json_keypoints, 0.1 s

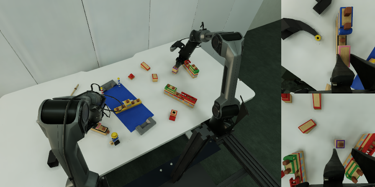R 432 -407 88, 24 11 -96, 41 -91 -1, 48. L 289 209 68, 19 16 -97, 63 -78 0, 30. Camera -179 207 804, 55 -30 -78, -48 -88 0
{"right": {"points": [403.0, -421.2, 203.8, 418.0, -376.2, 88.3, 445.7, -438.8, 87.9]}, "left": {"points": [265.5, 189.7, 184.2, 304.6, 189.8, 68.0, 273.0, 228.8, 68.2]}}

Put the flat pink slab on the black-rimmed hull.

{"right": {"points": [403.0, -421.1, 203.7, 417.7, -375.6, 88.2, 446.0, -439.3, 87.7]}, "left": {"points": [264.9, 189.6, 180.7, 294.9, 200.8, 64.7, 282.3, 216.4, 64.7]}}
